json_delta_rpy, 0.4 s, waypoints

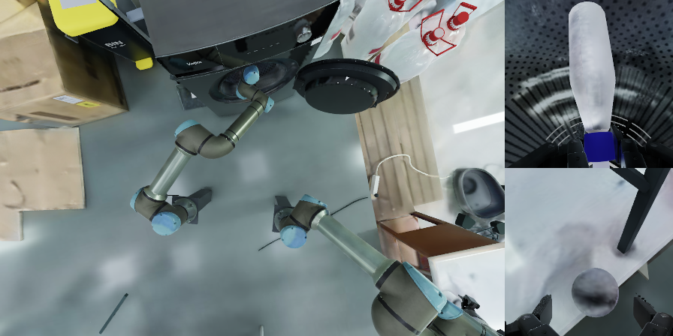R -283 -1132 562, -16 -47 -87, -95 32 0, 87. L 1006 41 384, 84 28 -45, -31 95 1, 31. Camera 367 -127 1426, -8 5 -100, 8 -100 -5

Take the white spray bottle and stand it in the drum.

{"right": {"position": {"x": -8.7, "y": -18.5, "z": -33.5}, "rotation": {"roll": -0.2, "pitch": 0.0, "yaw": 0.0}}, "left": {"position": {"x": -0.9, "y": 0.7, "z": -6.7}, "rotation": {"roll": -0.6, "pitch": 0.0, "yaw": 0.0}, "grip": 0.00}}
